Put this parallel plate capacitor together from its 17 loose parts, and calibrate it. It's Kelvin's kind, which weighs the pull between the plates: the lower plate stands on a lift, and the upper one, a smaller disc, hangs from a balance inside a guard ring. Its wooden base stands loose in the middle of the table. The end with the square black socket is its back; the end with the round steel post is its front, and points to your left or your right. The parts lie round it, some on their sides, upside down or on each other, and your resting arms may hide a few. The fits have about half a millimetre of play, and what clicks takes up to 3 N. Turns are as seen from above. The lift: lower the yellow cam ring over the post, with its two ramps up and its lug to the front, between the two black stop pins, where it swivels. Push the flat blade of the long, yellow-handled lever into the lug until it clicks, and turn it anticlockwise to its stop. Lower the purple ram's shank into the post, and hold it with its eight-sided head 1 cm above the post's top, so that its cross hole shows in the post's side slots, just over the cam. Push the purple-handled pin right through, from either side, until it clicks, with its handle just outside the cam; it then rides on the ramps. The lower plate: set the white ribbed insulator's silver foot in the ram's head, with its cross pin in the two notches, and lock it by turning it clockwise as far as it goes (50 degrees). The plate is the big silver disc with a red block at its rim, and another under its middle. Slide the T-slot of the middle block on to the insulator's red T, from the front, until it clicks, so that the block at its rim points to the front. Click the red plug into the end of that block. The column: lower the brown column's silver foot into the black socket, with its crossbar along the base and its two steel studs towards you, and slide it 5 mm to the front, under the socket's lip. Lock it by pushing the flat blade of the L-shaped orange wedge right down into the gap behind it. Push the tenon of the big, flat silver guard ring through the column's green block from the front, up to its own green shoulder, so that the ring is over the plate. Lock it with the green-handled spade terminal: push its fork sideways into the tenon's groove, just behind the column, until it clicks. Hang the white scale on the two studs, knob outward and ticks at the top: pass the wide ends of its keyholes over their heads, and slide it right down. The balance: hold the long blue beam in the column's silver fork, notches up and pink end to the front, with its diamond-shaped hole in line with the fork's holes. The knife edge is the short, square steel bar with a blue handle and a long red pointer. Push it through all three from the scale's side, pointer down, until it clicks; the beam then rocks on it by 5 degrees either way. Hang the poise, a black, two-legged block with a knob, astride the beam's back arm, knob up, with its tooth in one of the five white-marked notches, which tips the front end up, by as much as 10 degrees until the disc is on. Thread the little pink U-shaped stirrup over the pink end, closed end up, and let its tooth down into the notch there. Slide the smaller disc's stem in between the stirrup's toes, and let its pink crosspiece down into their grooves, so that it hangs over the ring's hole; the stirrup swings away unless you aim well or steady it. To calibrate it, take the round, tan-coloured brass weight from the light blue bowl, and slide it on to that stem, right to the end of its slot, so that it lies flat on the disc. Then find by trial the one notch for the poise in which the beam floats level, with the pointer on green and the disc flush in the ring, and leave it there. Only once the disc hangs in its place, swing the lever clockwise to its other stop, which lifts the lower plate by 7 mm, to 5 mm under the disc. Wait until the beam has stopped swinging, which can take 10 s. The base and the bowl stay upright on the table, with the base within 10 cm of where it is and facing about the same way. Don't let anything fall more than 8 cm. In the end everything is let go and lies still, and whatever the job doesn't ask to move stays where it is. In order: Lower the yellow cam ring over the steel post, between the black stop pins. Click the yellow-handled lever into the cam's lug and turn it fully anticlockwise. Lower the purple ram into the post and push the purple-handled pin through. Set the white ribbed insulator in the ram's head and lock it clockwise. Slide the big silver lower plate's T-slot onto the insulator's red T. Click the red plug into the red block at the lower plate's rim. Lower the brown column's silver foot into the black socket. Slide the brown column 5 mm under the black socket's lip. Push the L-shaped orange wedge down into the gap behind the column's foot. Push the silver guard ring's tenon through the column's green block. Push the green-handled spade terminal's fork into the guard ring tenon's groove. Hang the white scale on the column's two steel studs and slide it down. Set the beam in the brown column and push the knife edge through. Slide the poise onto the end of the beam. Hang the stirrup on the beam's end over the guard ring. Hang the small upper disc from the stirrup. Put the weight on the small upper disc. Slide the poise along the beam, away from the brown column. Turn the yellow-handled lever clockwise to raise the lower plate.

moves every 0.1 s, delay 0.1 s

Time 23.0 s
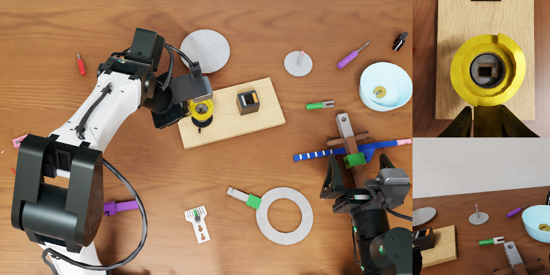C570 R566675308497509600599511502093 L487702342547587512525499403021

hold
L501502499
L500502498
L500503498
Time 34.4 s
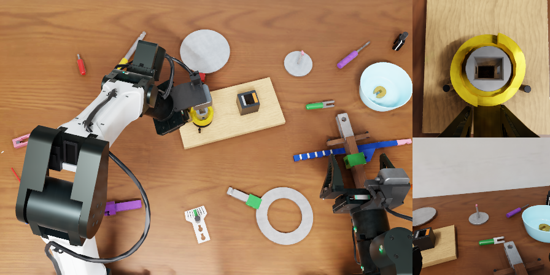C570 R566675308497509600599511502093 L487711342548587513525500403021

L500507501
L500503501
hold
hold
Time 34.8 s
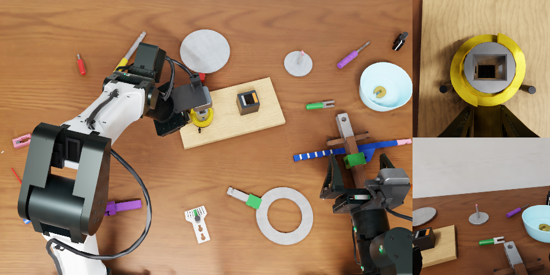C570 R566675308497509600599511502093 L487712342548587512525500403021

L500501500499500500527
L500501500499500500527
L500501501500500500520
hold
hold
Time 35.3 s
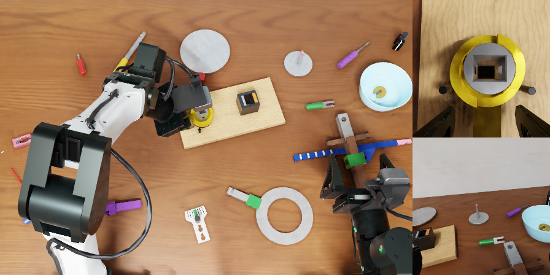C570 R566675308497509600599511502093 L488712342548587512525500403046

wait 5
L497497501
L495495502
L493490501
L491484501
L486477507502497500500
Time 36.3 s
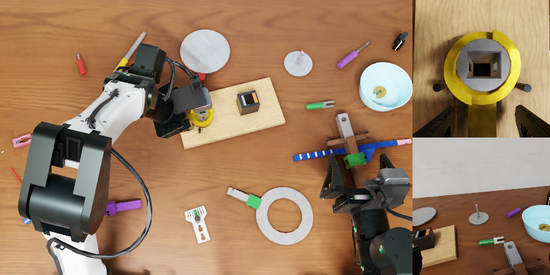C570 R566675308497509600599511502093 L487713340547588508525496403046

L480470514503494500500
L469466529502486502500
L461466540501479504500
L448473554498470507500
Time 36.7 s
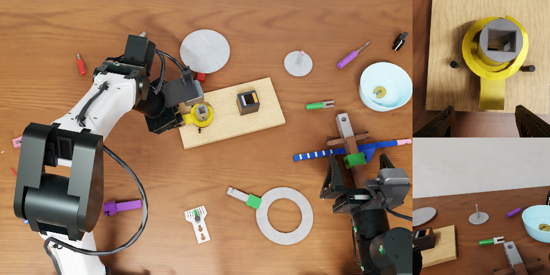C570 R566675308497509600599511502093 L479704348545589513537495407046

L437487558494463510500
L428501560491458512500
L424504559491456513500
L431504552494460513500
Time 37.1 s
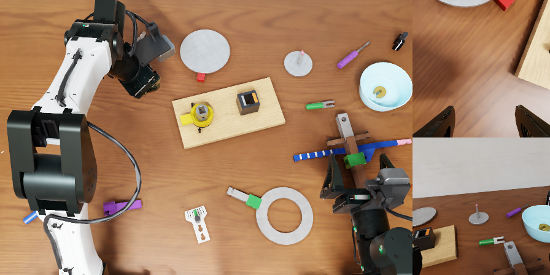C570 R566675308497509600599511502093 L462703365531593518566493425046

L438504543496465512500
L454505527496474509500
L466506517497482507500
L477503508498489505500
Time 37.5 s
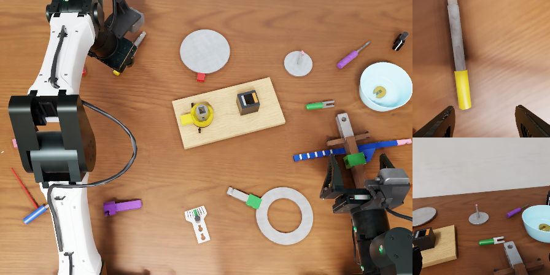C570 R566675308497509600599511502093 L448705377517596521585496447046

L484500504500493504500
L487498502500495503500
L487498502500496503500
L487498502500496503500
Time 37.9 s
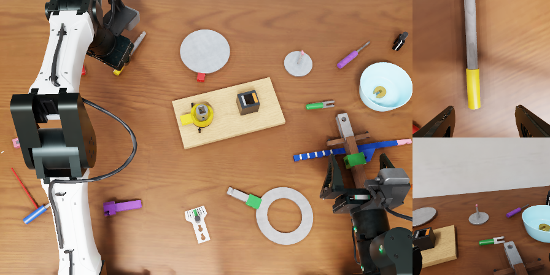C570 R566675308497509600599511502093 L448705377516596521586497448046

L488499501500496503500
L490501500500497502500
L493501500
L497501499
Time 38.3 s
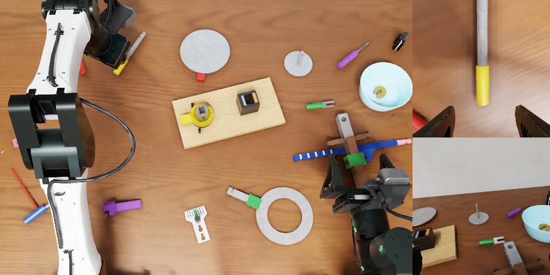C570 R566675308497509600599511502093 L445705378513597521587499451046

hold
hold
hold
L503506501
L505512503
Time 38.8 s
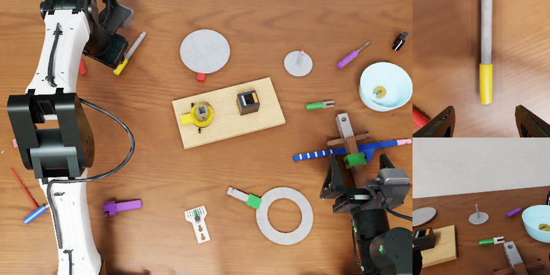C570 R566675308497509600599511502093 L445705378513597523587500451046

L506520503
L507529502
L507531500497501500500
L507529499497501500500
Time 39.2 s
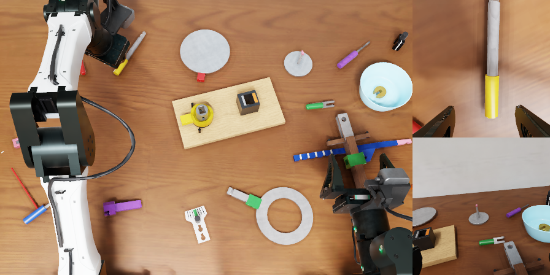C570 R566675308497509600599511502093 L444711380513596524588500452046

L507524499
L507520499
L508517498
L508514498
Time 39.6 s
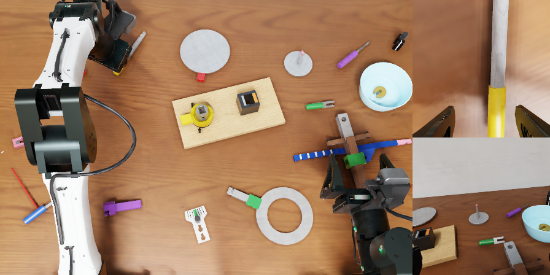C570 R566675308497509600599511502093 L444716381513596523588500453046

L508511497
L508508497
L508507498
L508507497
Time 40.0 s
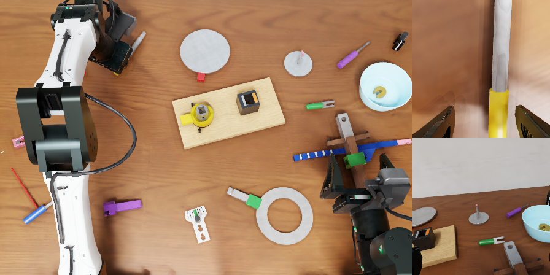C570 R566675308497509600599511502093 L445717381513597523588500453046

L508506497
L507506497
L505504498
L502502499
hold
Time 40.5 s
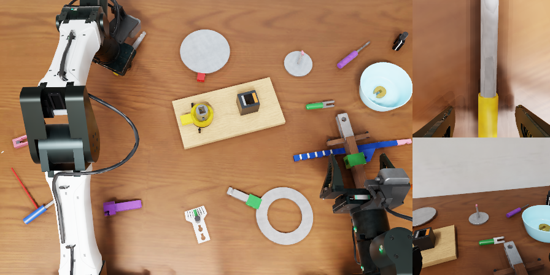C570 R566675308497509600599511502093 L446718381513597522587499451046

hold
hold
L500500500500500500460
L500500500500500500460
L500500500500500500478
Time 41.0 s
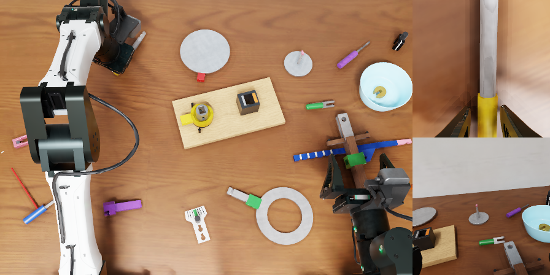C570 R566675308497509600599511502093 L446718381513597522587499451014

L500500500500500500488
L500500500500500500487
L500500500500500500487
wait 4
R498500501500499491500 L499498499
R496499502501498482500 L498496498
R488500505501495467489 L499491498
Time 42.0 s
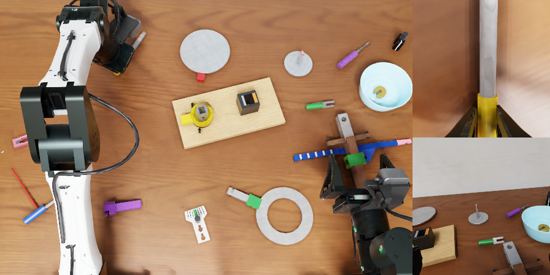C570 R565675308496508600600506504093 L446719380513597522587499451014

R482502507501493456489 L499485498
R474507506500490444484 L505475495500503498490
R471508505501488436489 L512464493501506496490
R467501504505486433484 L527453483502512492490
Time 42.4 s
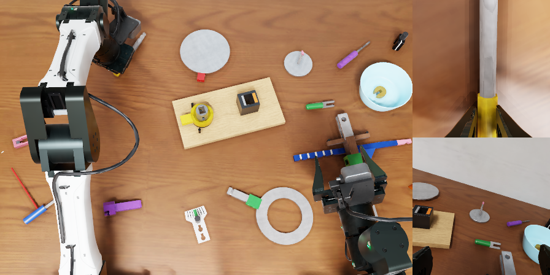C570 R553679310482516597585453523070 L447718377515598516587495451014

R465493504509485433488 L541442477505517488490
R462486503512483434483 L557436465506523484490
R460484503514482435489 L567435456507527481490
R456482503516481438484 L570440447507528480490
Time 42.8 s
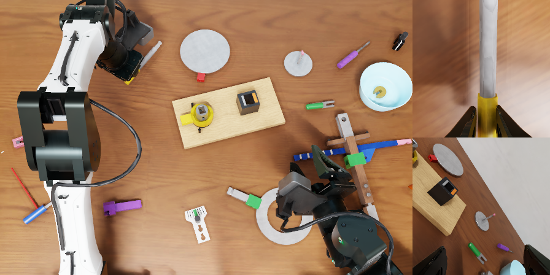C570 R537679310470524592531411533048 L463706364530595510574484435014

R451482503517480440488 L569446442506529480490
R452487501515481447494 L566449440507529480490
R455491499514482454500 L564450439509529480490
R466492499511487468500 L561451436510529479490
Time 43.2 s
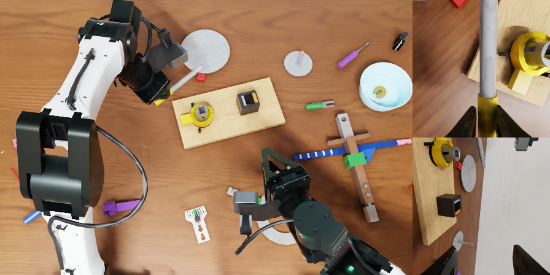C570 R520678309462533587473407524040 L483697342546589500550474418014

R475492499508491479500 L559452435511528479490
R487491501506496489500 L550458439509526481490
R494490503504499495500 L542464444508523483490
R498491503503501498500 L529471459507517486490
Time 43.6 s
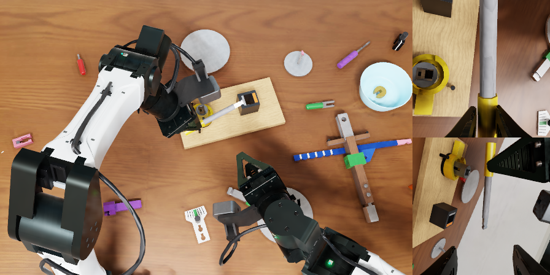C570 R516679308461535585459411518040 L497689323557582490525472407014

R498491503 L520475470506513489490
R498492503 L512478484506508491490
R498492503 L508480492505505493490
R498494502 L506481496505504494490
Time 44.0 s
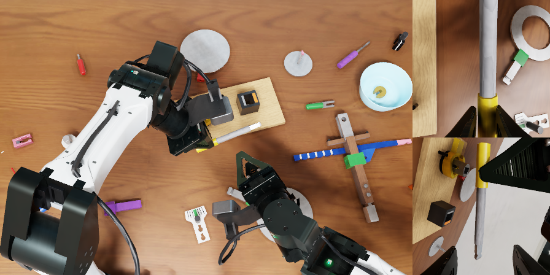C570 R515678309462534586459411518040 L499688318559580487518472406014

R499496501 L505482497505503494490
L505481497505503494490
L505482497505503494490
L505484498504503495490
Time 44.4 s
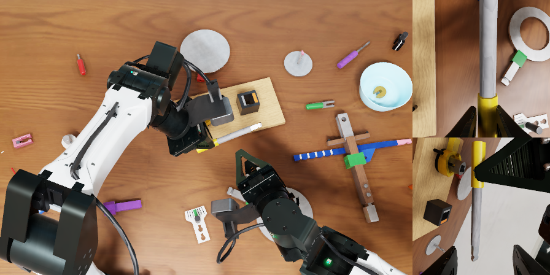C570 R515677309463534586459411517040 L500685317561578489516474405014

L503490498502502497490
L502496499
L501498500
hold
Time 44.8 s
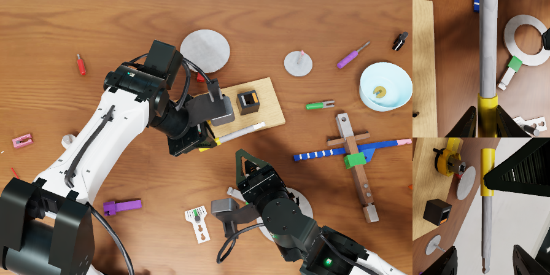C570 R515677309463534586459411517040 L501684317563577489514475404014

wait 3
L500498501
hold
L500498502
L500498502
L500499502
hold
hold
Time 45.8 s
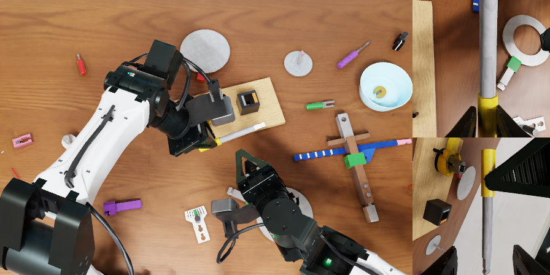C570 R515677309462534586459410517040 L501683317563577489514475404014

hold
R497502505500499500500
R494504510
R491506515500498500500
R491507519
R492507519
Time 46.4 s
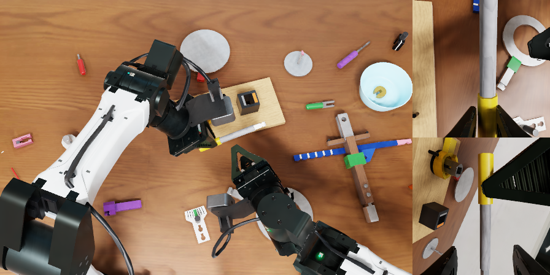C570 R512678314463533587459410516040 L501683317563577489514475404014

R492507517
R494506514
R495505513500498501500
R497504510
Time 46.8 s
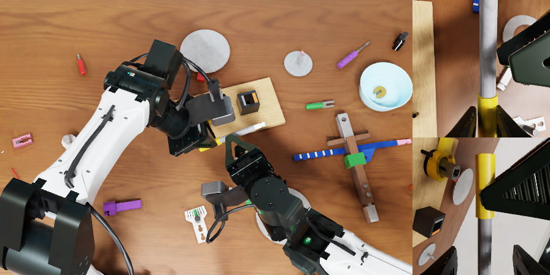C570 R510680319462532587460410516040 L501683317563577489514475404014

R498504508
R499503505
R499501503
R500501502
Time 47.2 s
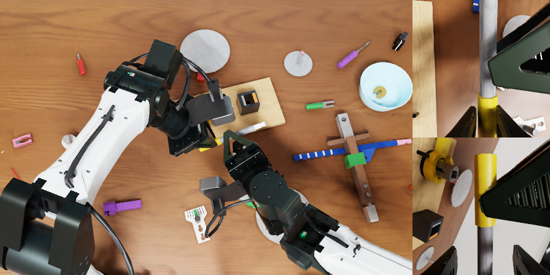C570 R510680320462533586459410516040 L501683317563577489514475404014

R501501502
R501501502
R501501502
R500501502
hold
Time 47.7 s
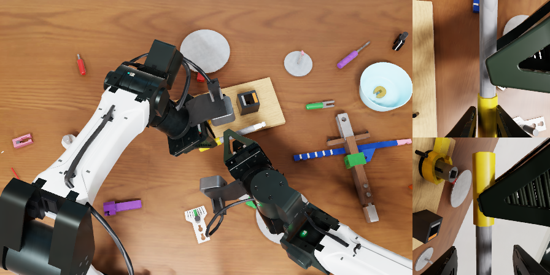C570 R510680320461533586460410516040 L501684317563577489514475404014

hold
hold
hold
R501500500500501500461
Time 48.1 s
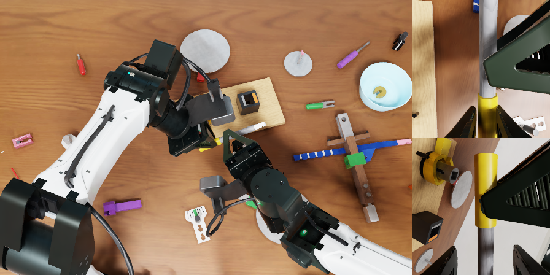C570 R510681320461533586460410516040 L501684317563577489514475404014

R501500500500501500461
R501500500500501500486
R501501500500500500490
R501501500500500500490
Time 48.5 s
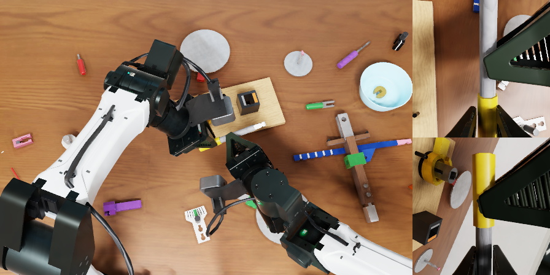C570 R510680320460532586460410516011 L501683317563577489514475404017

R501501500500500500490
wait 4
L500500500500500500527
L500500500500500500527
L500500499500500500519
R500502498
R500502498
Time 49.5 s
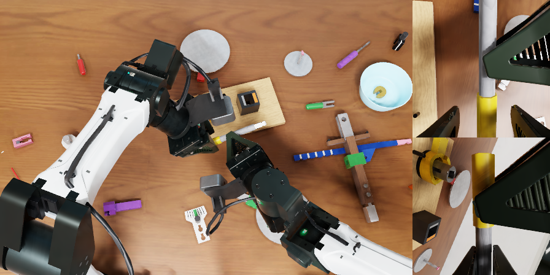C570 R510680321461532586460410515011 L501683317563577489514475404039

R500502499
R500502499
R500502499
R500502499
R500502499
R500502499
R500502499
R500502499
R500502499
R500502499
R500502499
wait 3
L497498501
L494495502501500500500
L490489504
L488483505503502500500
L481481512504501500500
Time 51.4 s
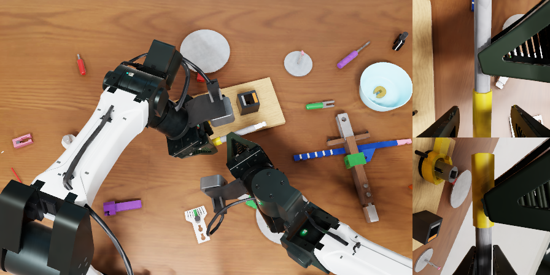C570 R510680320461532586460410516011 L499681316562578487514473405039

L475482517504500499500
R491499502498499503491 L466495525503498501500
R481497505495498506491 L460508533502496502500
R463496510491498510491 L452527543501494504495
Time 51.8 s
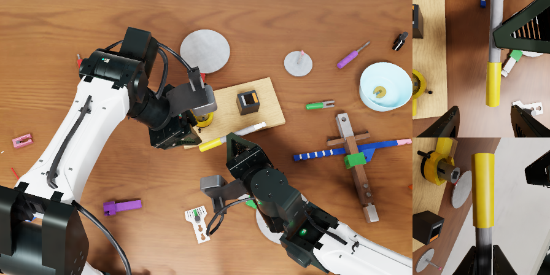C570 R510683321461536585458411518011 L490678322562578493518477405039

R445489515488498515491 L446543548499493505495
R430494518484499518491 L442550549499494507493
R425503519480501518490 L441551552502495508495
R426513519479503517490 L447547546503497508500
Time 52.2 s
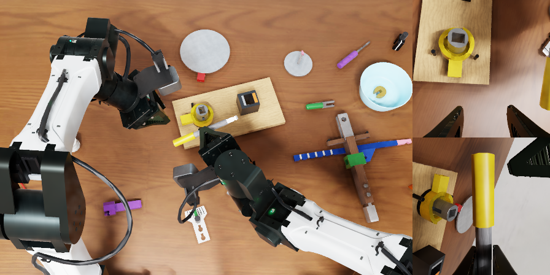C570 R488688327457548577466413535011 L470693339557582498531476408031

R429517518479505517491 L451544540503498508500
R437521516480506515490 L464534529502499506500
R442524515481506513491 L473526522501499504500
R452527512483506511491 L484516513
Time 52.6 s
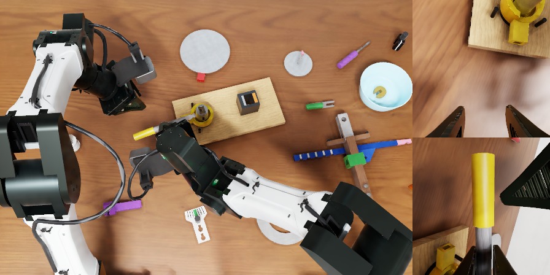C570 R472699332457559569474419553011 L461702347553585501535480408031

R458529510484505509491 L490511509
R470527508487504507491 L493509506
R478524508489504506490 L493509505
R487514507493503505491 L493510505
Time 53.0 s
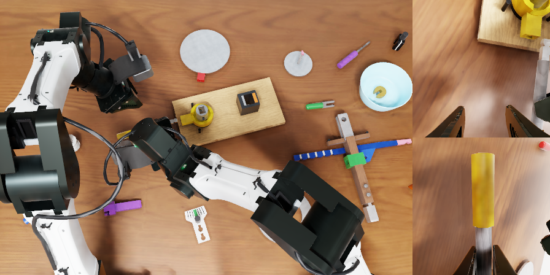C570 R463713335459568561478428566011 L460702349553585502535481408031

R492507507496502505490 L493510505
R495500506498501504491 L494509503
R497498507499501504491 L496505502
R499497508499501504491 L499501501
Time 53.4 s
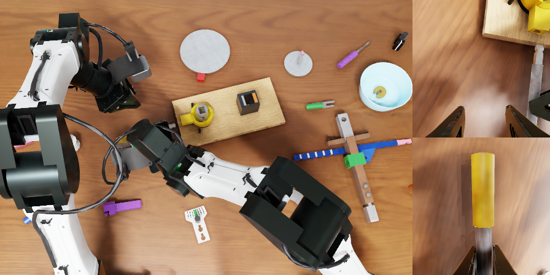C570 R463715334459569560479429567011 L458705349552585501535480408031

R500498508499502504491
R500499507499502503491
R499499505499501503491
R499500504
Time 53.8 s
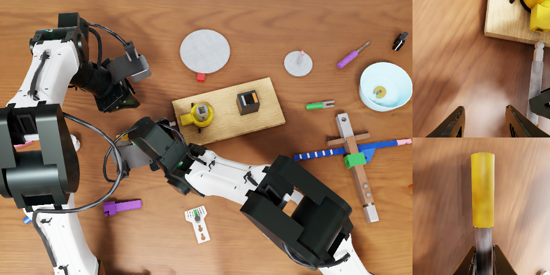C570 R463715335458568560480429567011 L458705350552585502535480408031

R499500504
R500500504
R500501503
R500500502
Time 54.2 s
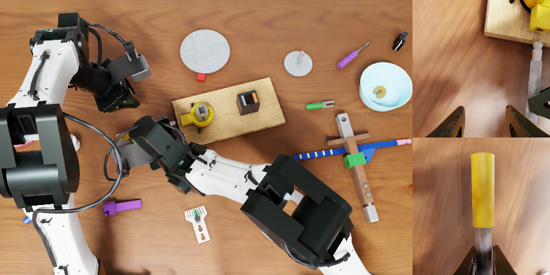C570 R463715336458568560481429568011 L458705350552585502535480408031

hold
R499499501
hold
hold
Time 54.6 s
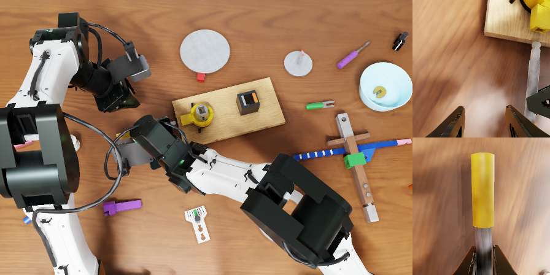C570 R463715336457568559482429568011 L458705350552585502535480408031

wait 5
R502498499
R504498498501499501491
R505498498
R508501496
R509499497
R506497497
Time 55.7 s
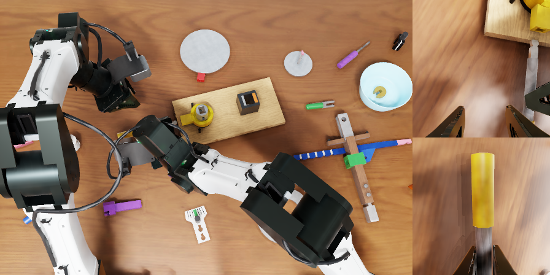C570 R464716336457567560483429568011 L458705350552585502535480408031

R505495497
R503494497
R503494497
R503493497
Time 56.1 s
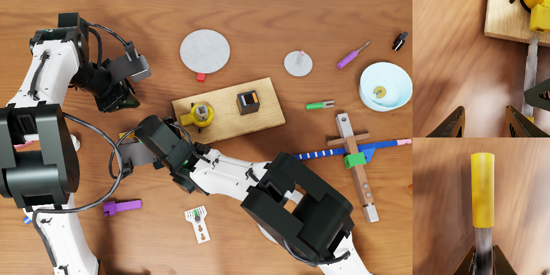C570 R465716336457568559483429568011 L458705350552585502535480408031

R503493497
R502492498
R501492499
R500493500
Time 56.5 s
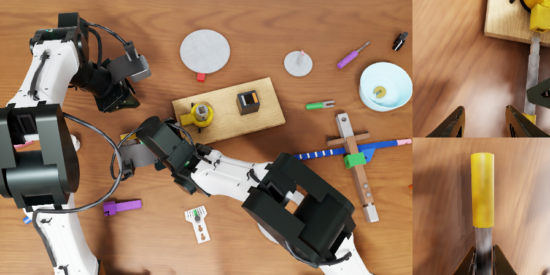C570 R465716336456568559482429568011 L458705350552585502535480408031

R500494500
R500497500
hold
hold
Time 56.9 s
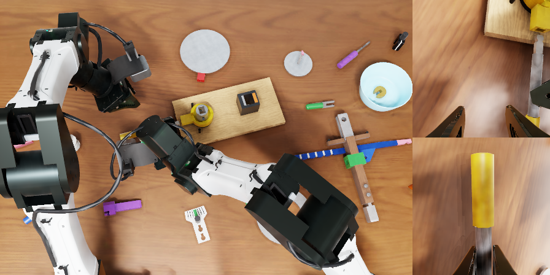C570 R465714336456567560482428567011 L458705350552585502535480408031

hold
R501500500
R502500500
R502500500
hold
R501499500
R501499501
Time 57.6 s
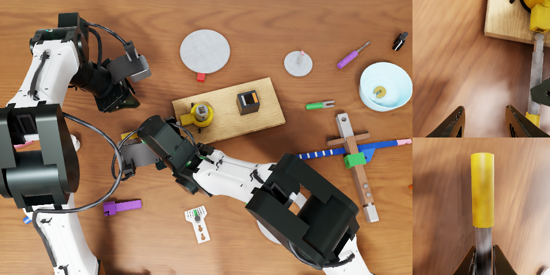C570 R466715336456568559482429568011 L458705350552585502535480408031

R501498501
R501498501
hold
R501500500
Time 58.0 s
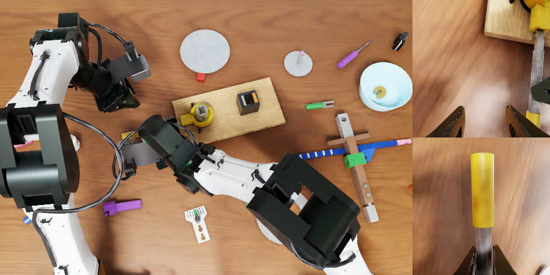C570 R466714336456567560482429568011 L458705350552585502535480408031

hold
hold
R501499501
R501499502
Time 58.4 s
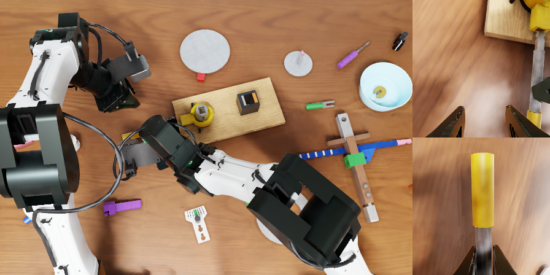C570 R466715336456568559482429568011 L458705350552585502535480408031

R502499502
R503499502
R504500502
R505500503
